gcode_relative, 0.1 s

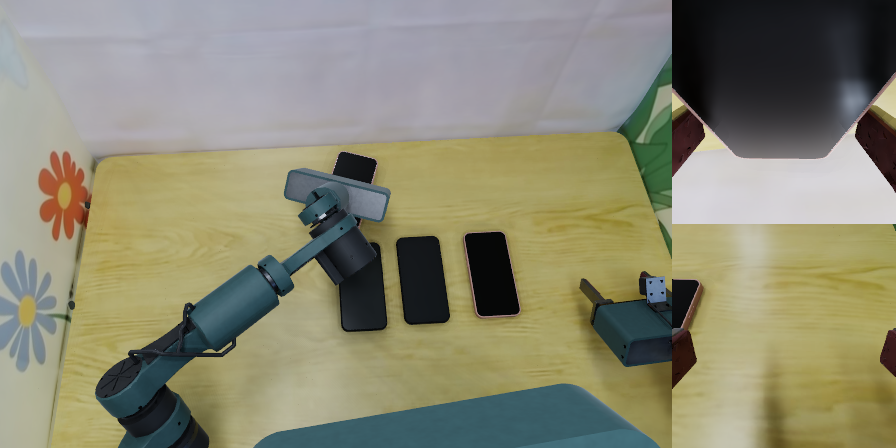R 316 -417 93, 78 0 -62, -3 -100 -4, 86. L 571 -54 40, 51 -24 -82, 42 91 0, 74. Camera 142 38 870, 40 -6 -91, -16 -99 0

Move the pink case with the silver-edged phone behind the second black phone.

T2 G91 G1 X0.3 Y0.5 Z-4.9 A0.2 B0.3 C0.2 S33.1
